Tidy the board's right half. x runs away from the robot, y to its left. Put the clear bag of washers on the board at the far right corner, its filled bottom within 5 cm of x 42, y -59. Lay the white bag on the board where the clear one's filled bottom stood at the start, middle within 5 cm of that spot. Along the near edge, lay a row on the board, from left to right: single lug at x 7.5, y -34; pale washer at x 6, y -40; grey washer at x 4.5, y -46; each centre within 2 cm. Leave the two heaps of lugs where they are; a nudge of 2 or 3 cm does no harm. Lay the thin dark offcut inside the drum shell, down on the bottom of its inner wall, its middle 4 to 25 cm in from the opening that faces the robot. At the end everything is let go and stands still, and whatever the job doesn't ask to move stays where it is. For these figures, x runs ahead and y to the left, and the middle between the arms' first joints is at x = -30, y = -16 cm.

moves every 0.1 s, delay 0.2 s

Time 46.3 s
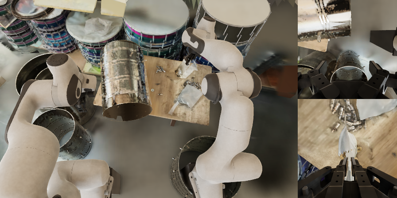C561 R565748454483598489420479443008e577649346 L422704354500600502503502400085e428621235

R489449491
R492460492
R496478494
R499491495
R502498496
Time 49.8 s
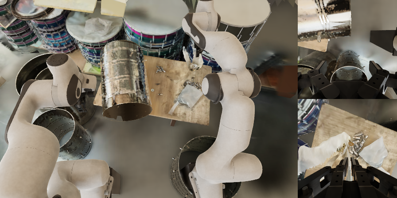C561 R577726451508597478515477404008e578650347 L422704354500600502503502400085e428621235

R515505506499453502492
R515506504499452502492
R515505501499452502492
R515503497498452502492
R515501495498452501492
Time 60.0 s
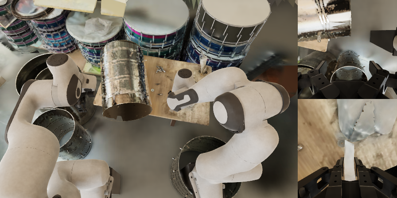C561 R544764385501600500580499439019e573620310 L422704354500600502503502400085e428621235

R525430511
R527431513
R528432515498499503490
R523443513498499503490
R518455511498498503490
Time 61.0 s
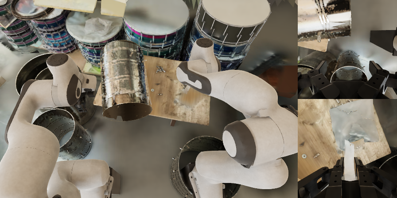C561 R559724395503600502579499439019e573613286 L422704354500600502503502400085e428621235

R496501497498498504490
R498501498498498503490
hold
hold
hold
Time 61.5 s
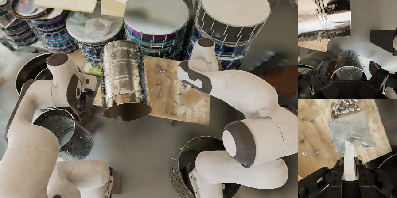C561 R558724394500600500580500440019e573613286 L422704354500600502503502400085e428621235

R498500501
R498500501
hold
hold
R500502514500498500490
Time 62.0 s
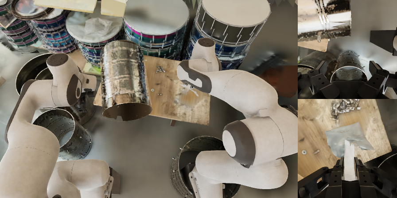C561 R558724394500600499580500441019e573613286 L422704354500600502503502400085e428621235

R500503527500496500490
R500504550500491500490
R501507570500488499490
R503511585499485498490
R504514594499484498490
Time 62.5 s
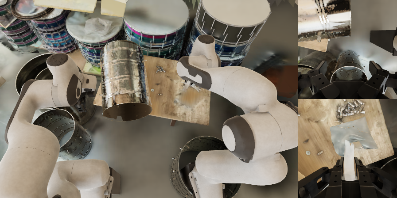C561 R557723400498600501583502444019e574615292 L422704354500600502503502400085e428621235

R505515599498483498490
R505515600499483498490
R505522594499484497490
R503529586500485497490
R498543555500489496490
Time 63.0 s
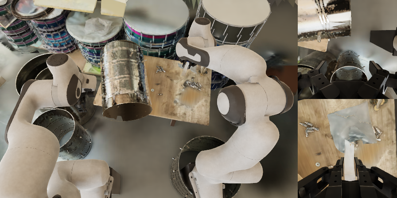C561 R557726431497600500592503462019e578624319 L422704354500600502503502400085e428621235

R492553528500493496490
R483554497501496495490
R477547478502497495490
R474539466503498494490
R474534458503499494490
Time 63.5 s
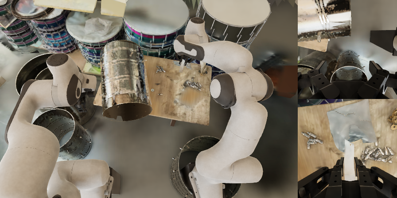C561 R554743445494600497596504471019e579638337 L422704354500600502503502400085e428621235

R476532456503500494490
R479531455503500494490
R483531459504501494490
R485530463504501494490
R488529469504500495490
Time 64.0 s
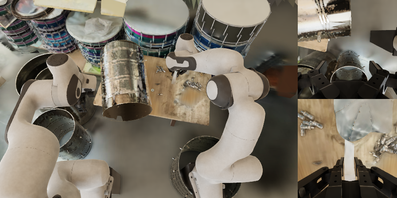C561 R543759433495600496596504473019e576638337 L422704354500600502503502400085e428621235

R490528473504500495490
R493526479504500495490
R495525483504500495490
R497518490503500496490
R500511495503500496490
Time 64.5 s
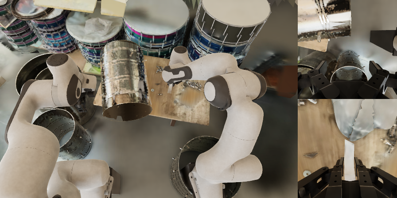C561 R538770422496600497596502472019e574638336 L422704354500600502503502400085e428621235

R501505499504500496519
R502502501504500496519
R502501501504500496519
R502502500504500496513
R501501499503500497500
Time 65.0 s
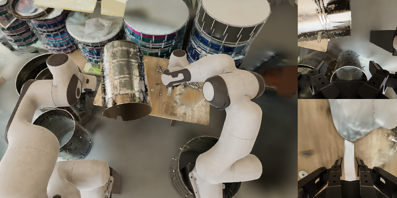C561 R537773420497600497596502472031e573638337 L422704354500600502503502400085e428621235

R500501497
R501499498
R502498499
R503497500
R502496500
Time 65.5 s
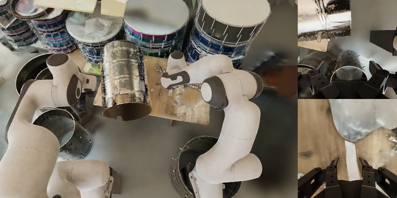C561 R537775420500600499596500473038e571638337 L422704354500600502503502400085e428621235

R501497499
R500498498
R500499498
hold
hold
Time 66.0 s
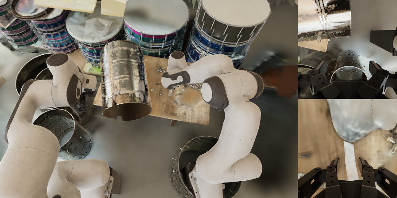C561 R537774420500600500596500473038e571638336 L422704354500600502503502400085e428621235

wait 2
R499488500500500500494
R499475500500500500494
R495461497499508500494
R492451493499516501500
R485462488499528501500
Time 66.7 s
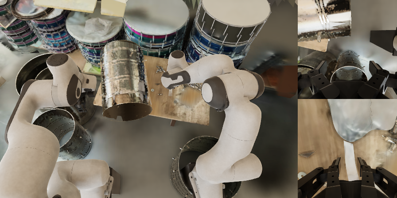C561 R537771421501600501596500472032e571636335 L422704354500600502503502400085e428621235

R479478483499537502500
R475495479498542502500
R473506478498544502500
R474510480498545502500
R475509483499545502500
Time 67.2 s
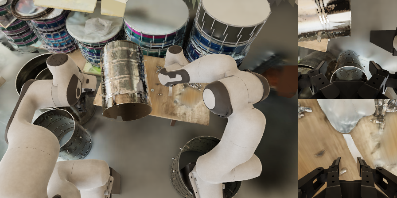C561 R532760417502600501578500438032e569630328 L422704354500600502503502400085e428621235

R476507485500545502500
R476506486500545503500
R478512487500542503500
R479518487500538503500
R486527492500526502500
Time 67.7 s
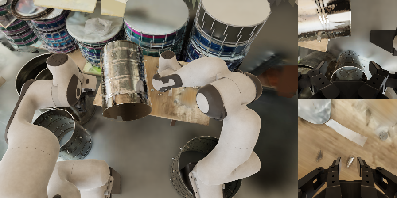C561 R524764411502600500532499405032e563631327 L422704354500600502503502400085e428621235

R490535496499516502500
R494535500499508502500
R495533504499505502500
R495525505499503502500
R494518506
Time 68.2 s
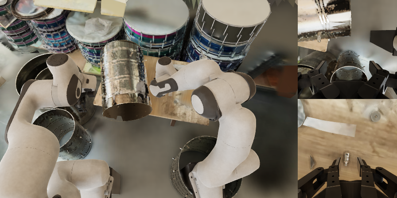C561 R520771407502600500506500400032e560632328 L422704354500600502503502400085e428621235

R493513507
R492510507
R492510507
R492510507
R492510507
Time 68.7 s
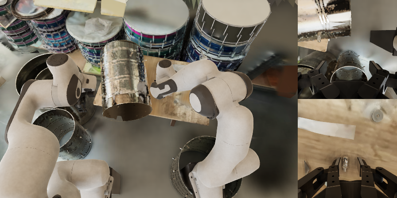C561 R521775406501600499505499400032e559635330 L422704354500600502503502400085e428621235

R493510507
R493509508
R493508507
R495506506
R497503504
R498503501
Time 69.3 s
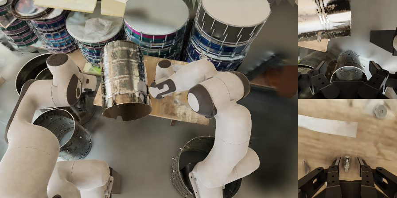C561 R520777407500600499504499400032e558636331 L422704354500600502503502400085e428621235

R499503500
R499503499
R499503499
R499503499
R499503499
R499503499
R499503499
R499503499
R499503499
R499503499500499500468
R500504499500499500468
R499504499500499500468
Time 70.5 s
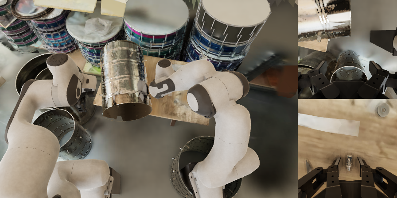C561 R519777408500600500503500400032e557636331 L422704354500600502503502400085e428621235

R501502498500499500482
R502502496499499500490
R502502496499499500490
R502495496499499500490
R502487496
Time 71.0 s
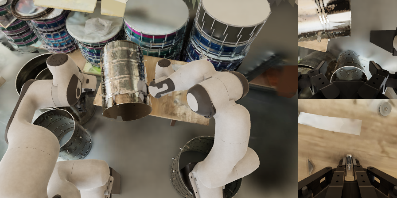C561 R519777409500600500503500400009e557636331 L422704354500600502503502400085e428621235

R502476497
R502465497
R502460496
R503458493
R504465491
R505474490
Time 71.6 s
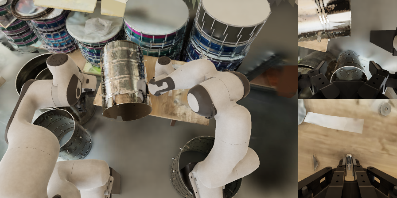C561 R518772411499600500503500400009e558635330 L422704354500600502503502400085e428621235

R506482489
R506487488
R506488488
R506488488
R506488489
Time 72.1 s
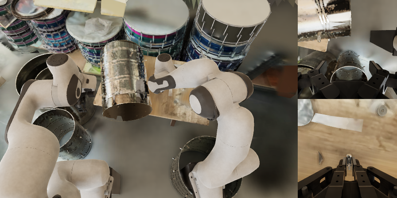C561 R518768411499600500504500400009e558633328 L422704354500600502503502400085e428621235

R505489491
R505492494
R503497497
R502501500
R501503502
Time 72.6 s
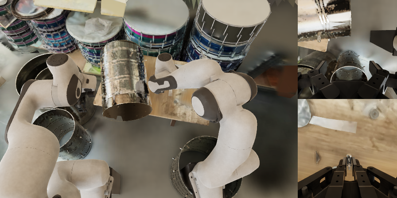C561 R519764408500600499504499400009e559631325 L422704354500600502503502400085e428621235

R499504503
R498504503
R498503503
R498503503
R498503503
R498503504
R498503504
R498502504
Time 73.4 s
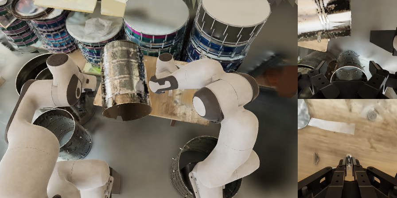C561 R520764407500600499504499400009e560630325 L422704354500600502503502400085e428621235

R498501504
R499500503
R499499502
hold
hold
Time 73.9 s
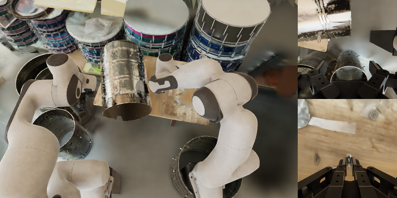C561 R519765408500600499504499400009e560631325 L422704354500600502503502400085e428621235

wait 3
R507500489
R514500479500499500490
R526500459500497500490
R538498442500496500490
R548493427501496500490
R553489418501496500490
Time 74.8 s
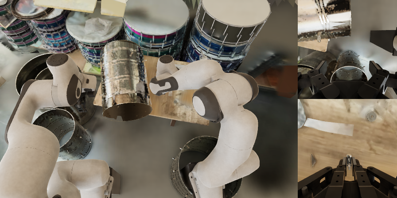C561 R521767405500600499506499400009e561629324 L422704354500600502503502400085e428621235

R553488414501495500490
R552489414501495500490
R540502432501496500490
R528514450
R516520470
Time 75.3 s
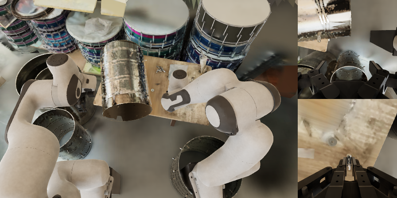C561 R538768380500600499511498401009e567621311 L422704354500600502503502400085e428621235

R508523484
R505520492
R504517496
R505512497
R505508498
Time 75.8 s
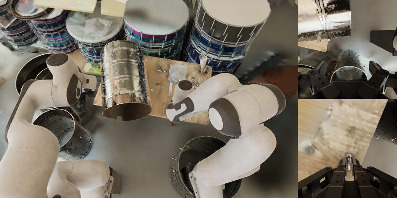C561 R543772371500600500512500401009e568620309 L422704354500600502503502400085e428621235

R505504499
R505502500
R505502500
R505502500
R505502500501499499514
R503502499500500500511
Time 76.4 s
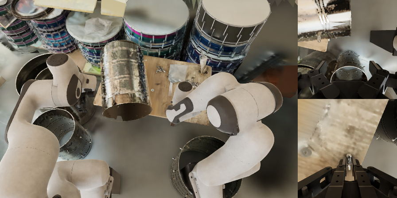C561 R543775370500600499512499401009e567621311 L422704354500600502503502400085e428621235

R502502498500500500511
R500501498
R500500498
hold
hold
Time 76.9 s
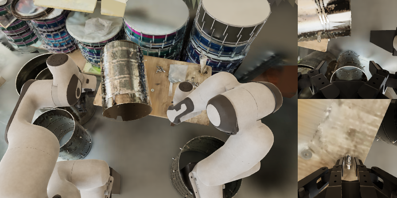C561 R544776371500600500513500401020e568621312 L422704354500600502503502400085e428621235

hold
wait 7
R500488500
R500477500
R500463510500498500500
R501451518500496500500
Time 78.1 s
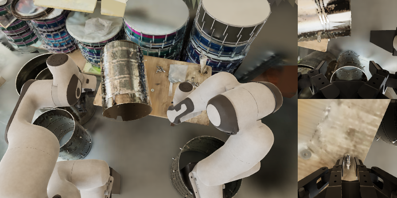C561 R544775371500600500513500401020e568621311 L422704354500600502503502400085e428621235

R502460541500491500512
R502473561499488501512
R501497562498488501517
R500519558497489501507
R498538539496493501505
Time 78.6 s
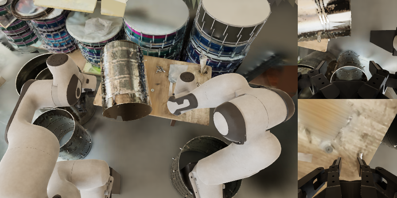C561 R545763379501600502520502402031e571617304 L422704354500600502503502400085e428621235

R497548523496495500500
R496543513497497500500
R497533509
R498520508
R499511509
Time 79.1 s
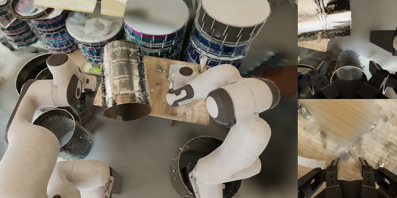C561 R545771392500600501528501404038e569624318 L422704354500600502503502400085e428621235

R499506509
R499505509
R499506508
R500507508
R500507507
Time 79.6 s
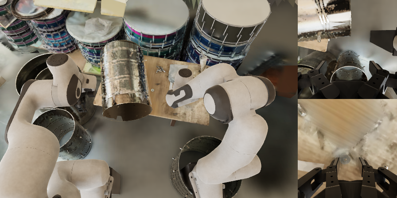C561 R545775392499600500529500404038e569626322 L422704354500600502503502400085e428621235

R500507507
R499506507
R499506507
R499505508
R499505507
R498504505
R498503502
hold
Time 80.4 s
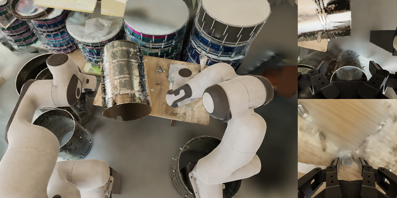C561 R545777393500600500529500404038e568627323 L422704354500600502503502400085e428621235

hold
hold
hold
R500500499499501500493
R500500499499501500493
R500499499499501500493
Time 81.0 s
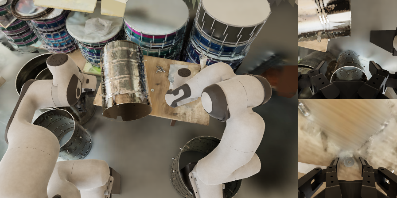C561 R545777394500600500530500405038e567628324 L422704354500600502503502400085e428621235

hold
R500500498500501500491
R500500498500501500491
R500500498500501500485
R500501498499501500493
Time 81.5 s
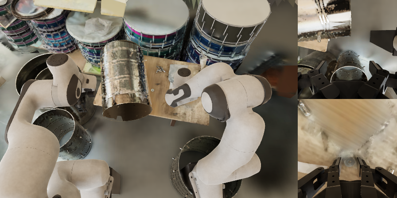C561 R545777394500600500530500405027e567628324 L422704354500600502503502400085e428621235

R500501498500501500478
R500501498499501500480
R501488498499501500480
R501475498499501500480
R501464498
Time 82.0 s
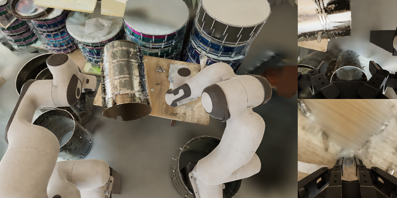C561 R545777394500600500530500405020e568627323 L422704354500600502503502400085e428621235

R500454500
R499459501
R498468500
R498479498
R498488497
